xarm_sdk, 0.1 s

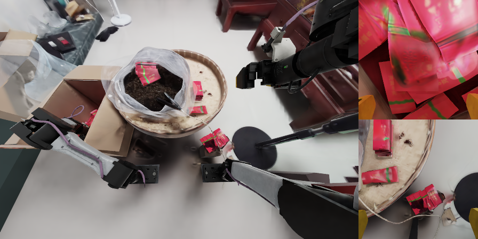R 279 -248 728, 45 2 -89, 3 -100 -1, 94. L 254 619 226, 10 16 -98, 85 -52 0, 84. Camera 33 12 990, 41 -2 -91, -2 -100 1
right.set_servo_cartesian([279.0, -247.7, 728.0, -179.3, -27.1, 1.3])
right.set_gripper_position(850)
left.set_servo_cartesian([253.7, 618.9, 226.1, -180.0, -10.6, 58.7])
left.set_gripper_position(760)

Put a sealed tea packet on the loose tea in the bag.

left.set_servo_cartesian([253.5, 623.2, 205.1, -180.0, -10.8, 58.6])
left.set_gripper_position(765)
